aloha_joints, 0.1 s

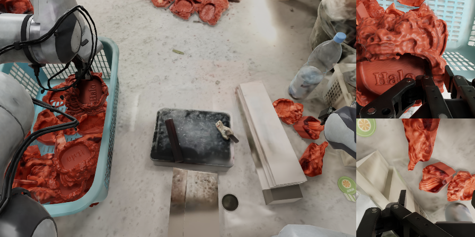R joints -27 -29 -14 -161 -14 147 14, 318 -561 207, 17 -17 -97, 70 72 0, 88. L joints -12 13 -1 -96 4 116 84, 646 178 312, 11 4 -99, 98 -15 10, 21. Camera 84 26 954, 47 -11 -88, -24 -97 0
[-0.207, 0.234, -0.012, -1.682, 0.070, 2.021, 1.462, 0.24, -0.465, -0.500, -0.236, -2.816, -0.238, 2.558, 0.252, 1.00]

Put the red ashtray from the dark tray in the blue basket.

[-0.136, 0.258, 0.012, -1.704, 0.006, 2.094, 1.567, 0.00, -0.465, -0.500, -0.236, -2.816, -0.238, 2.558, 0.252, 1.00]
